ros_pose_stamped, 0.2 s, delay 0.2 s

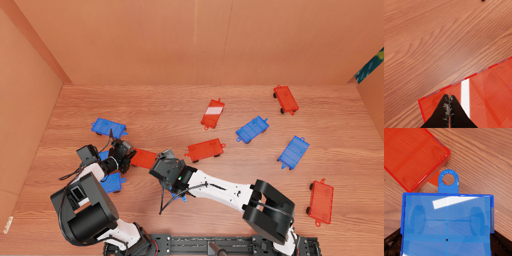R 260 157 74, 42 26 -87, 49 -87 -2, 71. L 343 322 77, 66 -53 -53, -65 -76 -4, 0. Camera 17 54 890, 48 2 -88, 1 -100 -2
right_pose: {position: {x: 0.2602, y: 0.1570, z: 0.0735}, orientation: {x: -0.936, y: -0.243, z: -0.244, w: 0.074}}
right_gripper: {position: 0.0709}
left_pose: {position: {x: 0.3430, y: 0.3220, z: 0.0766}, orientation: {x: 0.818, y: -0.312, z: 0.459, w: 0.150}}
left_gripper: {position: 0.0000}

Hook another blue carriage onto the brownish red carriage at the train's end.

right_pose: {position: {x: 0.2608, y: 0.1559, z: 0.0686}, orientation: {x: -0.937, y: -0.241, z: -0.241, w: 0.073}}
right_gripper: {position: 0.0587}
left_pose: {position: {x: 0.3380, y: 0.3183, z: 0.0630}, orientation: {x: 0.825, y: -0.302, z: 0.446, w: 0.167}}
